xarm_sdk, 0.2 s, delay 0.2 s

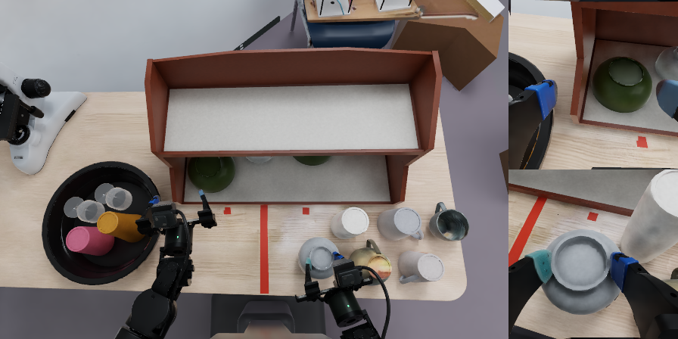R 148 -119 107, 77 18 -61, 23 -97 0, 56. L 291 212 167, 90 13 -42, 15 -99 1, 92. Camera 150 -3 850, 28 5 -96, 0 -100 -6
right.set_servo_cartesian([148.5, -118.9, 107.1, -179.7, -52.6, 13.1])
right.set_gripper_position(512)
left.set_servo_cartesian([290.6, 211.6, 166.6, 179.1, -65.4, 9.4])
left.set_gripper_position(846)

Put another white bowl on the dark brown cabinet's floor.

right.set_servo_cartesian([147.1, -120.2, 127.7, -180.2, -53.0, 13.5])
right.set_gripper_position(134)
left.set_servo_cartesian([277.5, 223.6, 184.9, 180.0, -66.0, 8.5])
left.set_gripper_position(850)
